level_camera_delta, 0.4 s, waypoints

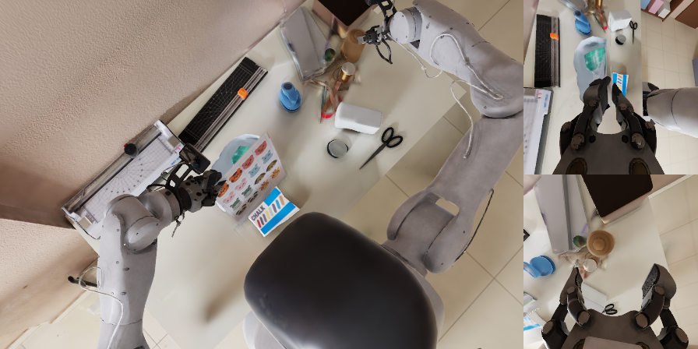R 337 1072 645, -14 90 41, 95 0 33, 110. L -101 964 182, 66 61 45, 71 -29 -65, 2. Camera 1236, 0 98 21, 100 0 0

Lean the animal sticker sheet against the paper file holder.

R500500500500500500501 L498502502500500500548
